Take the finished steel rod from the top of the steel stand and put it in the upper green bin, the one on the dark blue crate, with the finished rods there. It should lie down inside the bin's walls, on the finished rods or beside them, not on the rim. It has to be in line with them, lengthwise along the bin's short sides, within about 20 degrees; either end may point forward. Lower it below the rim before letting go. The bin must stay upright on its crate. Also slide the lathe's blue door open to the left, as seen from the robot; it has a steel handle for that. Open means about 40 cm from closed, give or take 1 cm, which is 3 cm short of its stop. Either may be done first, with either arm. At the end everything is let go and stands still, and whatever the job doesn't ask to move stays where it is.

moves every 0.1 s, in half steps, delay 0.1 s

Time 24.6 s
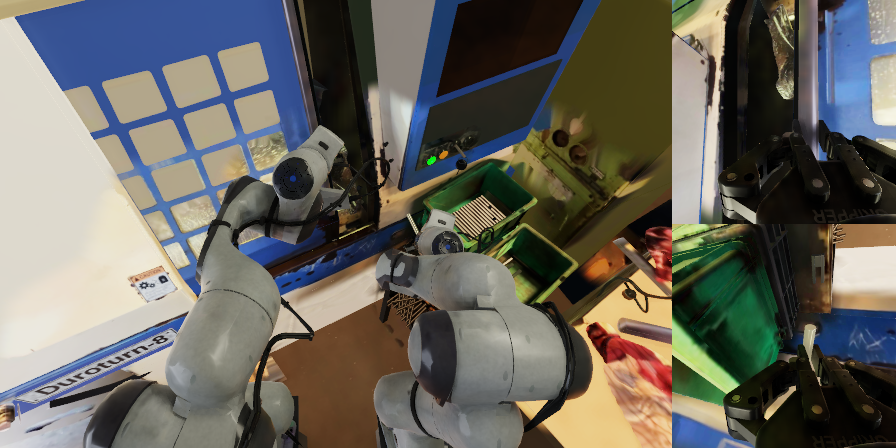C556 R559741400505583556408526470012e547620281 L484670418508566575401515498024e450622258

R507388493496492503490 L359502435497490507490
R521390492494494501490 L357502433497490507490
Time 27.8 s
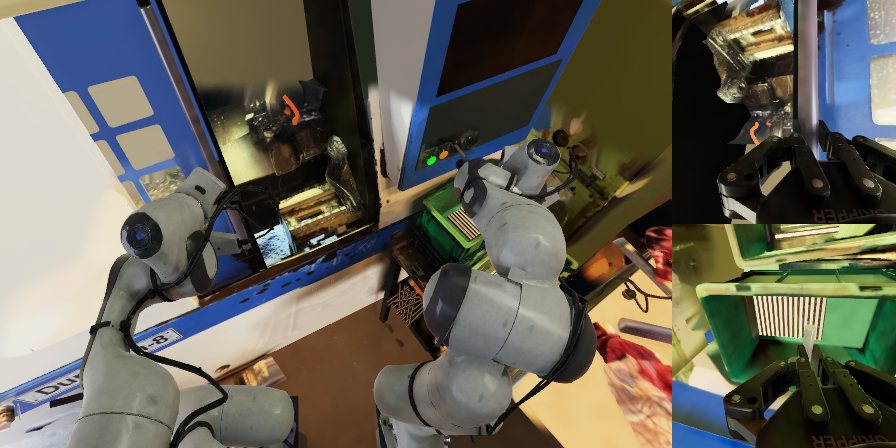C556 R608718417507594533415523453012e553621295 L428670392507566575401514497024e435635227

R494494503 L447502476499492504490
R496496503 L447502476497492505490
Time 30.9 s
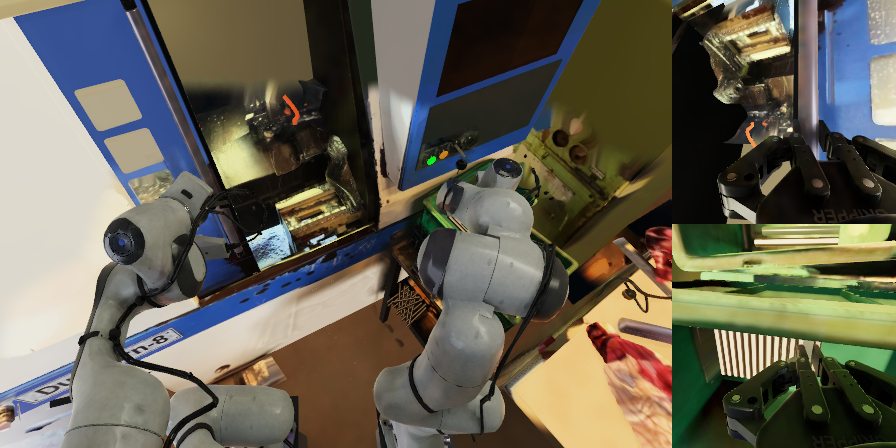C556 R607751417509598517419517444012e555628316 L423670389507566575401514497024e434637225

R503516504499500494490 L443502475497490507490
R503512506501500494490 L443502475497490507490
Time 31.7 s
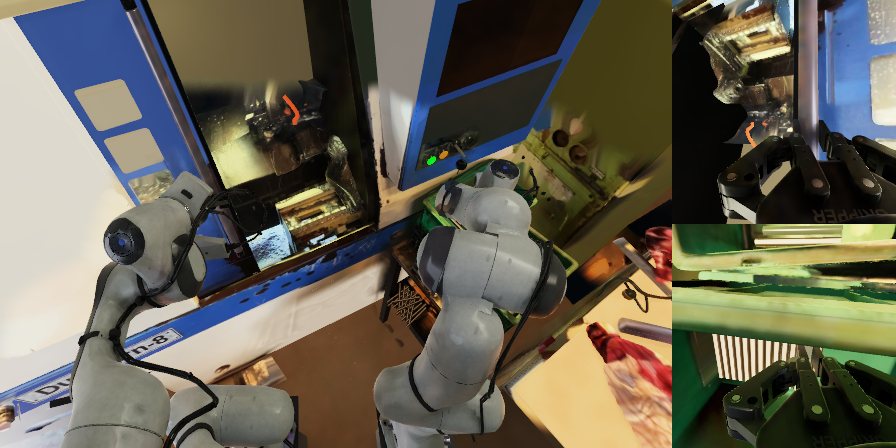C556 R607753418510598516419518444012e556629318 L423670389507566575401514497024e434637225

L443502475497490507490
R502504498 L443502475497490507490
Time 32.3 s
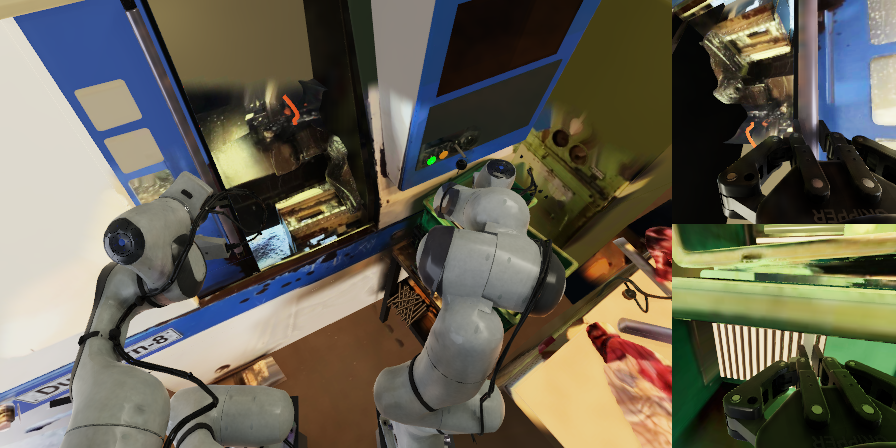C556 R607753419512598516419519444012e556629318 L423670389507566575401514497024e434637225

R501500494 L443502475497490507490
R499500494 L443502475497490507490
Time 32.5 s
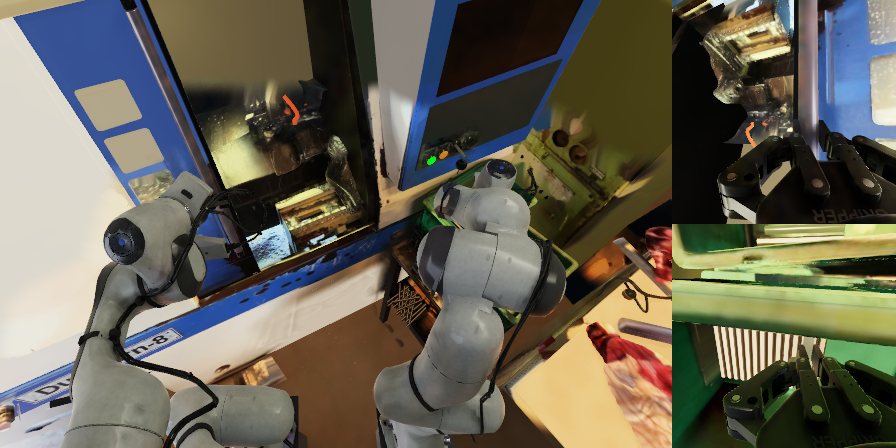C556 R607753419512598516419519444012e556629318 L423670389507566575401514497024e434637225

R499500494 L443502475497490507490
R499500494 L443502475497490507490
R499500494 L443502475497490507490
R499500494 L443502475497490507490
R499500496 L443502475497490507490
L443502475497490507490
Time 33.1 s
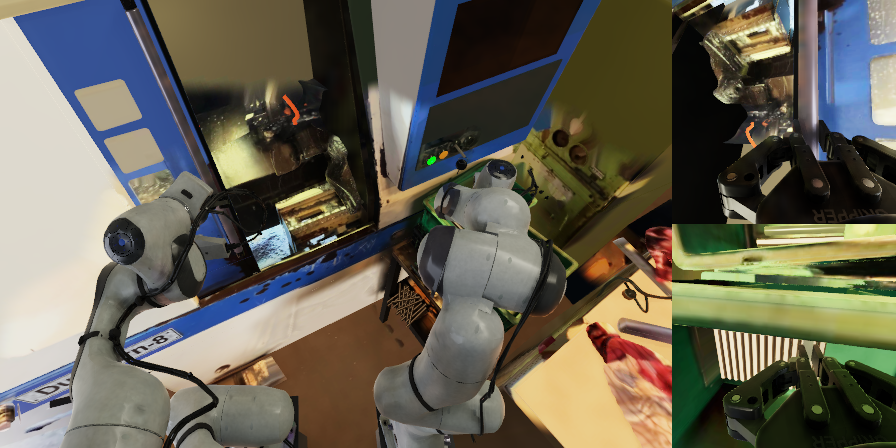C556 R607754418512598516419519444012e556629318 L423670389507566575401514497024e434637225

L443502475497490507490
L443502475497490507490
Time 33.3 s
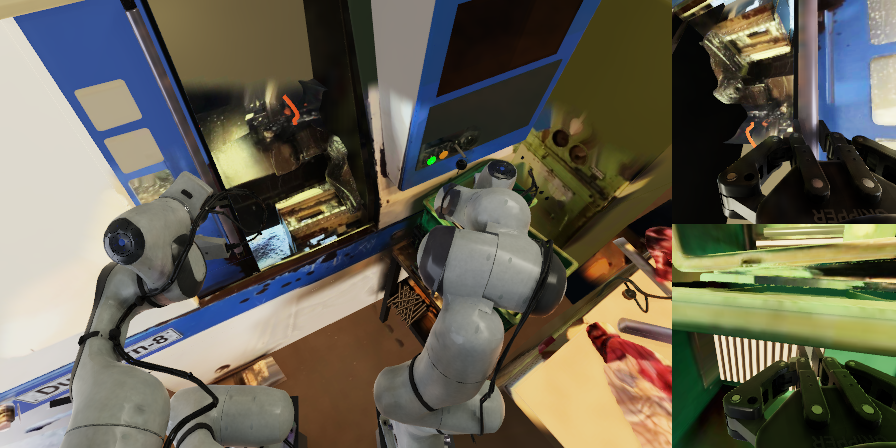C556 R607754418512598516419519444012e556629318 L423670389507566575401514497024e434637225

L443502475497490507490
L443502475497490507490
L443502475497490507490
R498498500500498500516 L464502482497490507538
R498498500500498500516 L486502490497490507538
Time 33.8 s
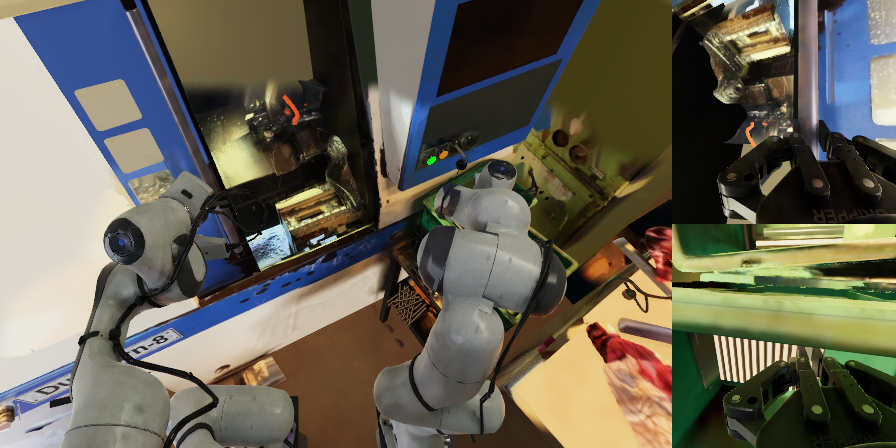C556 R607754418512598516419519444012e556629318 L423670389507566575401514497024e434637225

R498472498504500501516 L490498488497490507538
R498446498507502503509 L493496485497492505527
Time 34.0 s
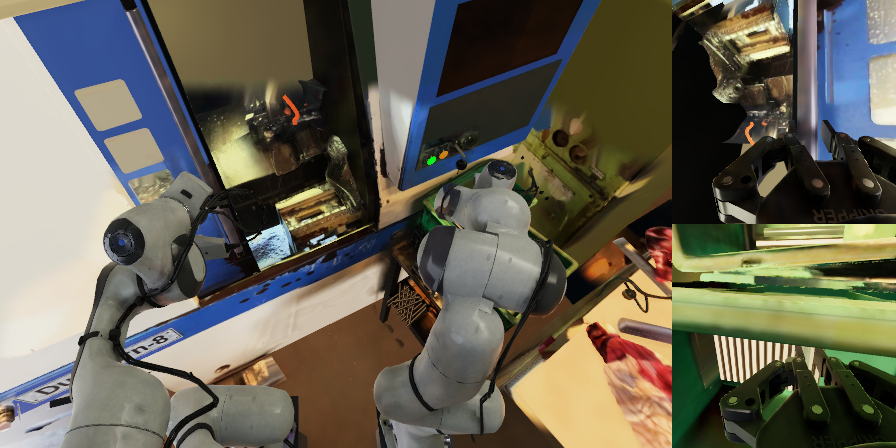C556 R607754418512598516419519444023e556629318 L423670389507566575401514497041e434637225

R499406496513504506500 L491476459497492505515
R499378492516504509500 L485454434496492503500
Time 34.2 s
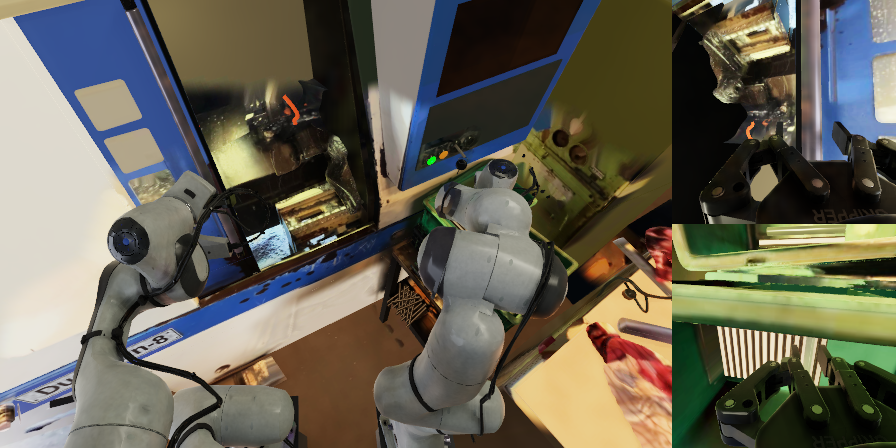C556 R608751419512598518419520445027e556628316 L424669389506566575401513497061e435637225

R495372485514506512500 L482440418496492503500
R489382482513504514500 L482438408496492503500
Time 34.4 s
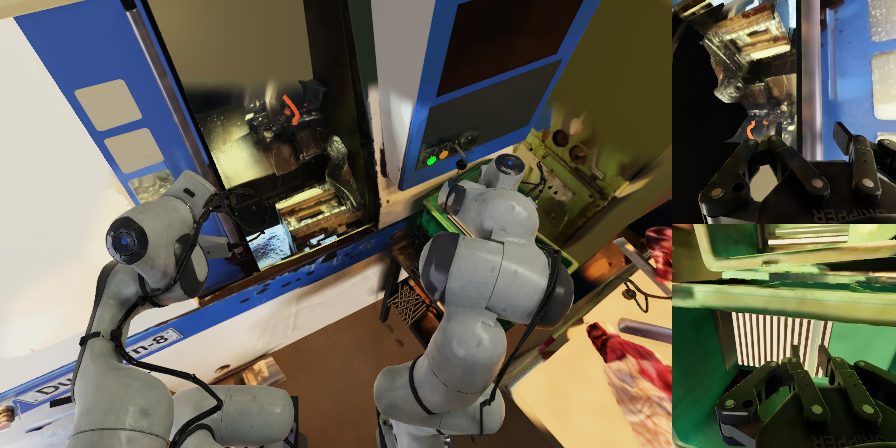C556 R609742419512597522418522447027e555626311 L424667388506566575401513497063e436638223

R485404484513504514500 L483446412498492502500
R484438489508502513500 L484466428496490503500
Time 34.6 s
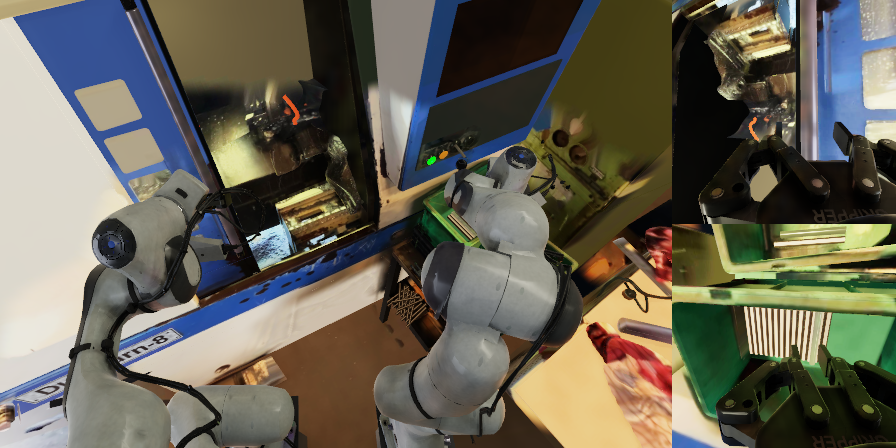C556 R609732419511596526417523449027e555624305 L423662383507565575401514497063e436641220

R484456491506500511522 L485484446497490505500
R487466494504500510522 L485496462495490505500
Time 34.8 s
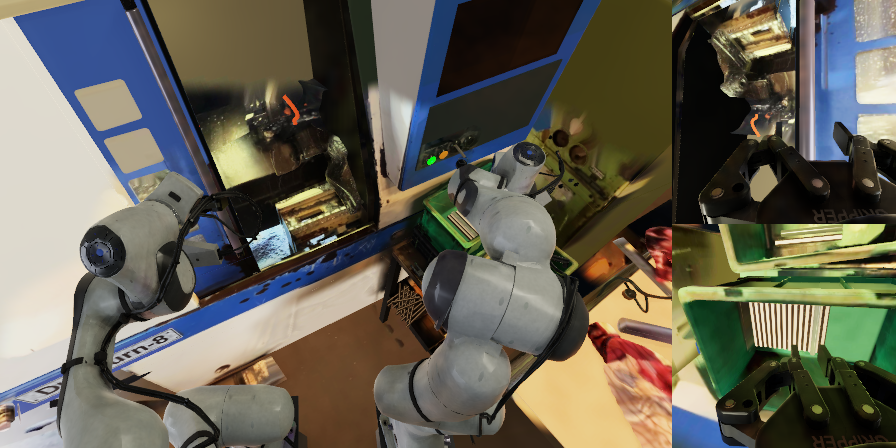C556 R609727418510595528416523451028e554623301 L423659380507564576401514497063e437644217

R489470496504498510522 L485504470493492505500
R489470496504498510509 L485508472493492505500
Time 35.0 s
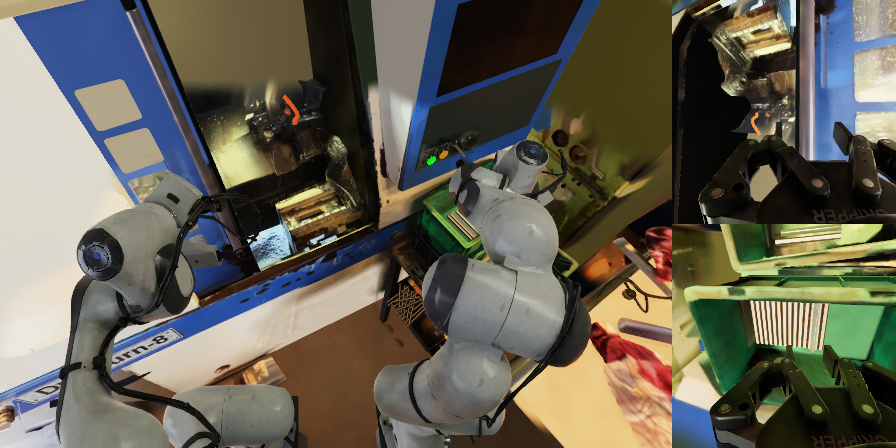C556 R609724418510595529416523452045e554622299 L423658379507564576401514497063e437645216

R489472496504498510500 L483506472493492505500
R489474496504498510500 L483506472493492505500
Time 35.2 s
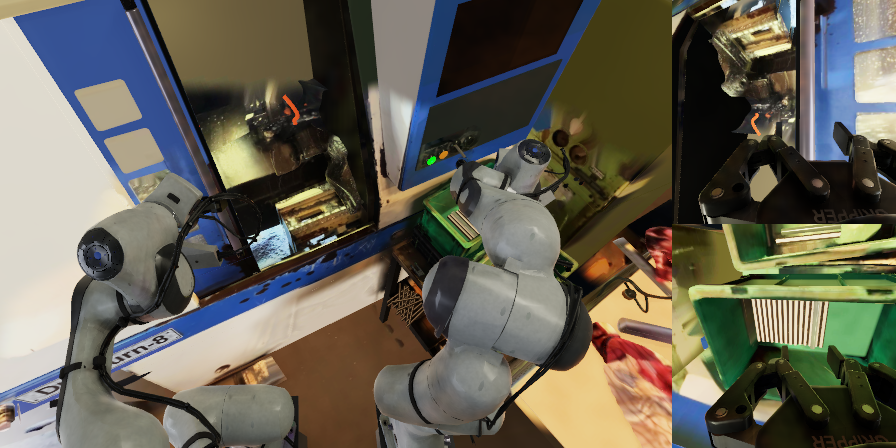C556 R609722417509595530415524452049e554622298 L423658379507565576401514497063e438645216

R489476498502498510500 L485502474495492505500
R491476497502498510500 L490498479498494502500
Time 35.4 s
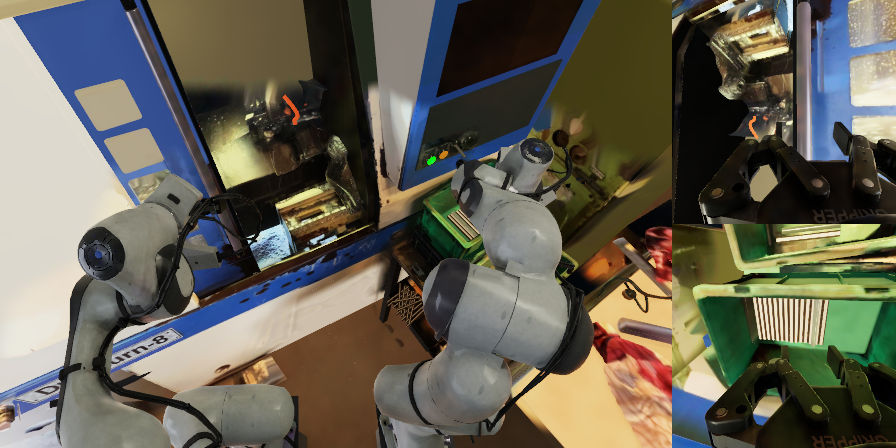C556 R609721417509595531415524453049e553622297 L422659378505566575401513495063e439645215

R491476497501498508500 L496496487
R492480499501498508500 L499498494
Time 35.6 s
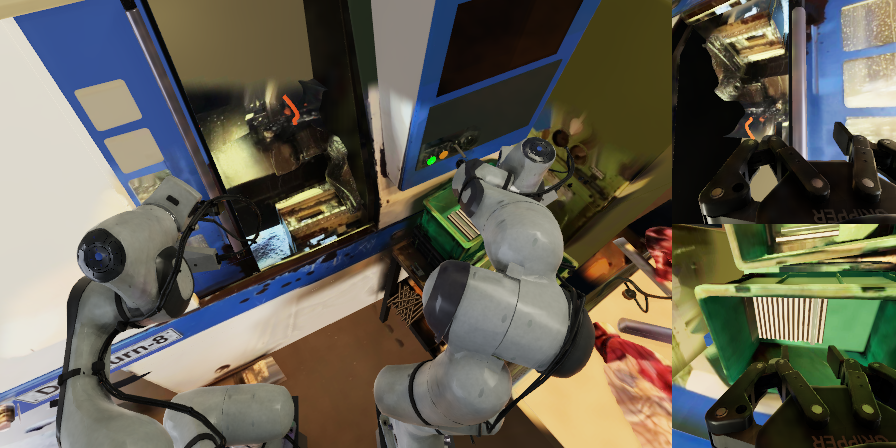C556 R609719417509595531415523453049e553621296 L421659376503567575401512493063e440646214

R492486499501498508500
R492492501501498508500 L503506504
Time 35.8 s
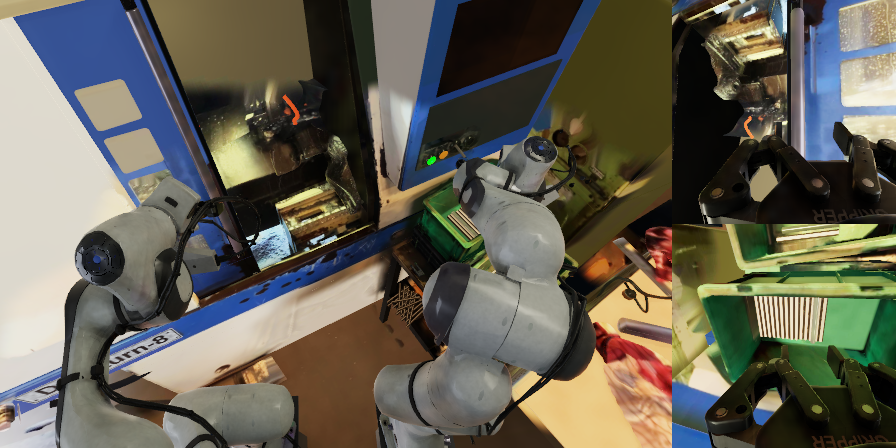C556 R609718417508594532415524453049e553621295 L421658375502566575401512493063e441647214

R492496501499498508500 L503506506
R492496501499498508500 L503506506
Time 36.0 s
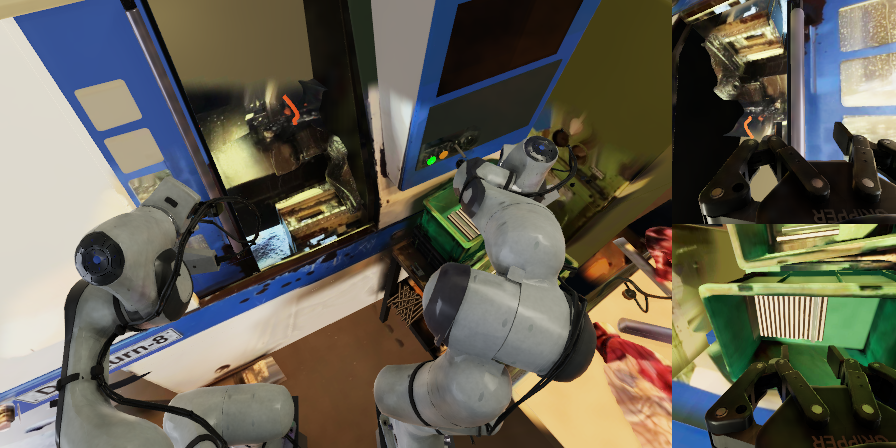C556 R609718417508594532415524453049e553621295 L421658375502566575401512493063e441647214

R492496501499498508500 L503504506
R494494503499498506500 L503502506
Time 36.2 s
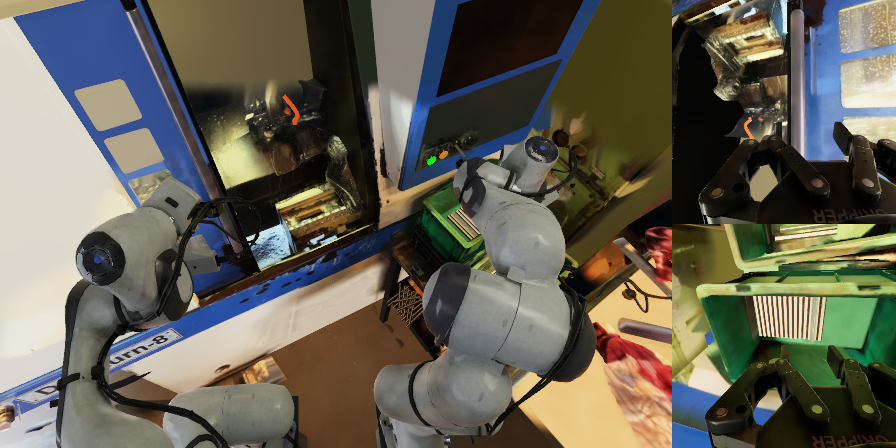C556 R608718417508594532415523453049e553621295 L421659375502567575401512493063e441647214

R497494505 L501500506
R499494506 L501498506
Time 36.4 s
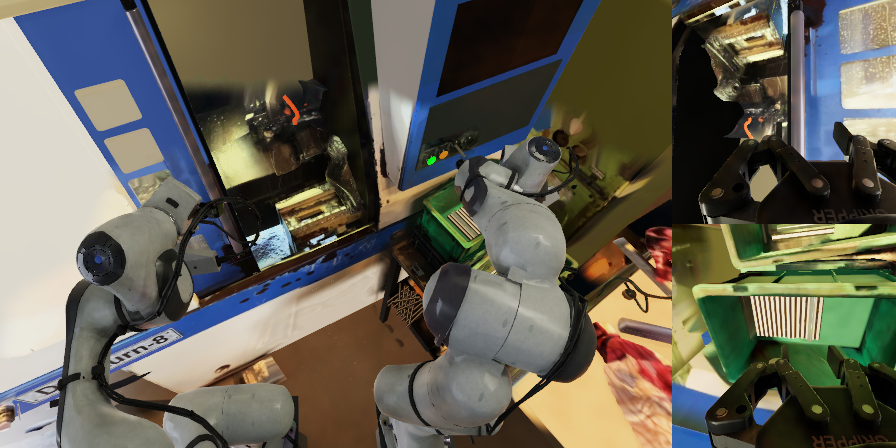C556 R608718416506595532414521453049e553621295 L421659375502567574401512493063e441647214

R499496506 L501498506
R499500504 L501498506
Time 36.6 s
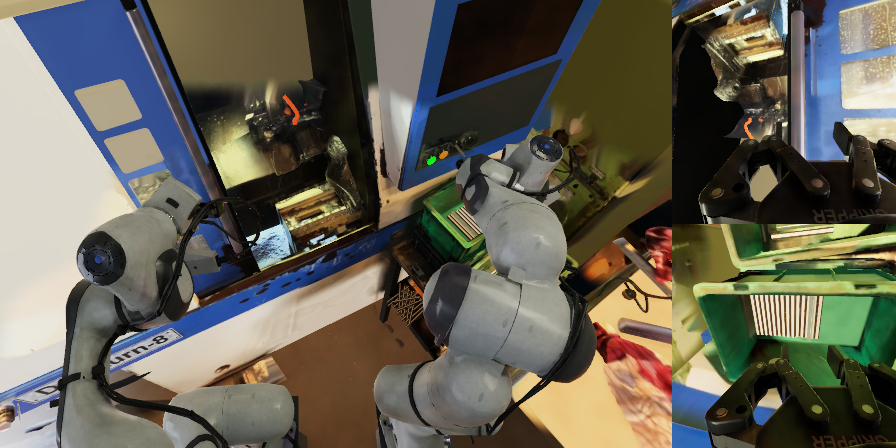C556 R608717416505595532414520453049e553621295 L421659375502567574401512493063e441647214

R498502502 L501498504
R498504502
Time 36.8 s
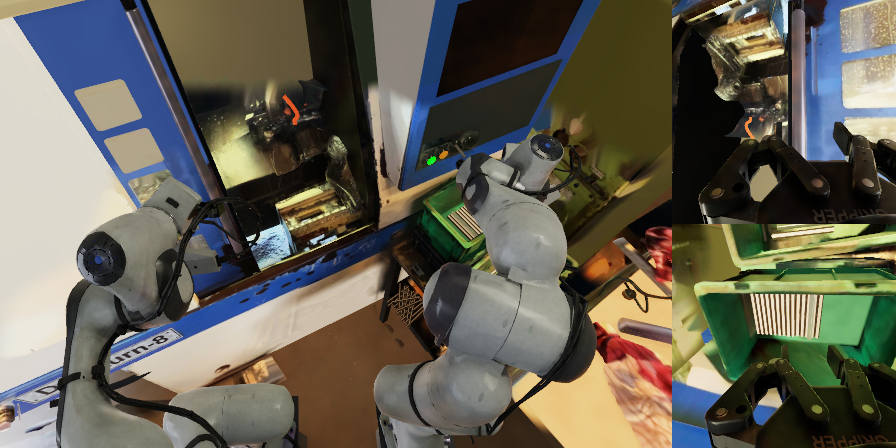C556 R608717417505595532414520453049e553621295 L422659375503566575401512493063e440647214

R500504502
R500504502
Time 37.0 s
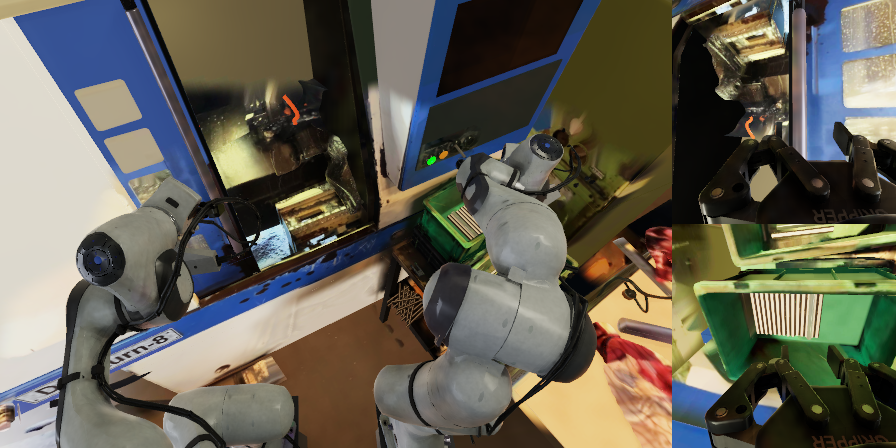C556 R608717417505595532414520452049e553621295 L422659375503566575401512493063e440647214

R502504502
R502504502
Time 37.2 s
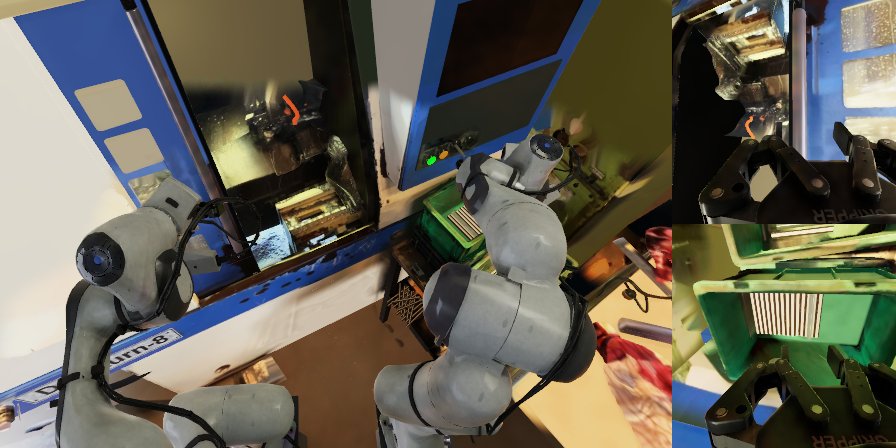C556 R608717417505595532414520452049e553621295 L422659375503566575401512493063e440647214

R502504502
R502504502
R500504502
R500504502
R500504502
R502504502
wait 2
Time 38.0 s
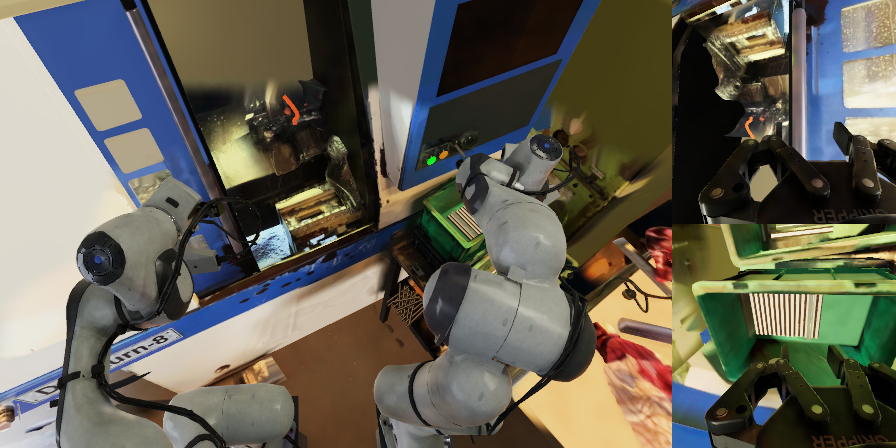C556 R608717417504595532414520452049e553621295 L422659375503566575401512493063e440647214

hold
hold
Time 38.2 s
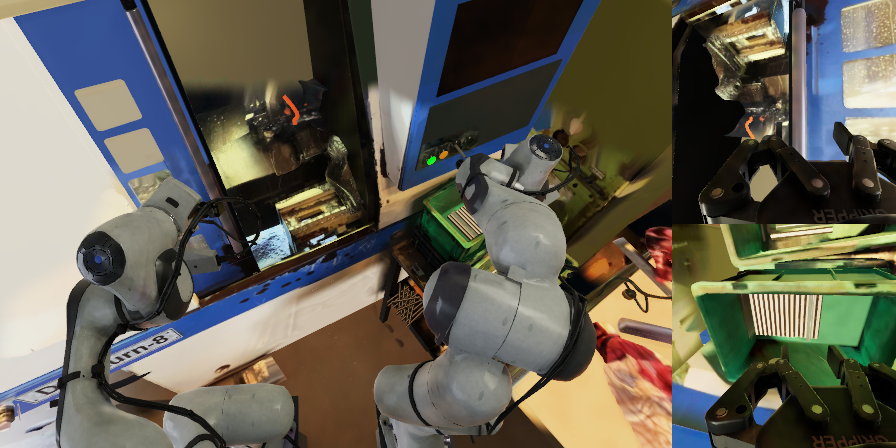C556 R608717417504595531414520452049e553621295 L422659375503566575401512493063e440647214

hold
hold
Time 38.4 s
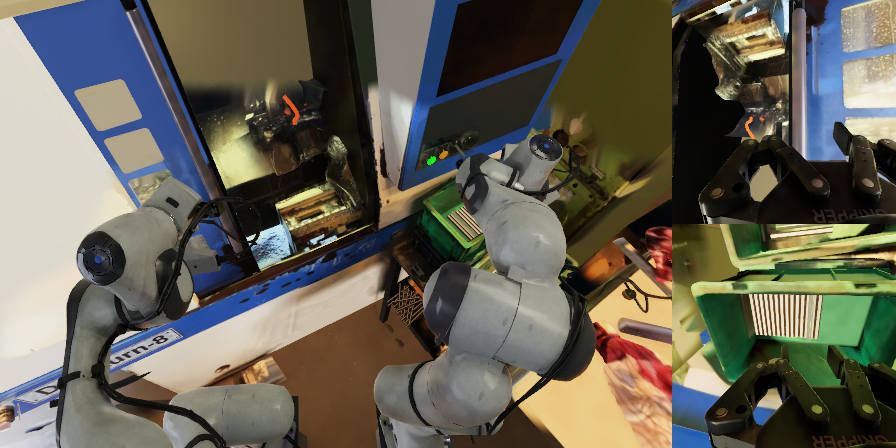C556 R608717417504595531414520452049e553621295 L422659375503566575401512493063e440647214

hold
hold
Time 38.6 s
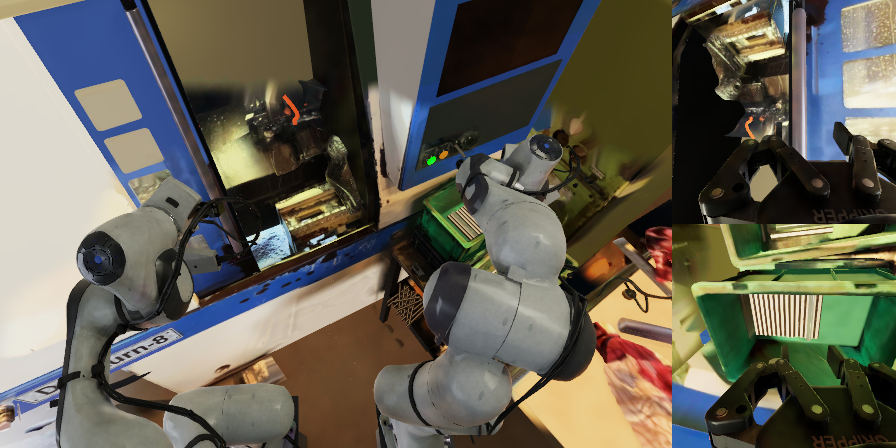C556 R608717417504595531414520452049e553621295 L422659375503566575401512493063e440647214

hold
hold
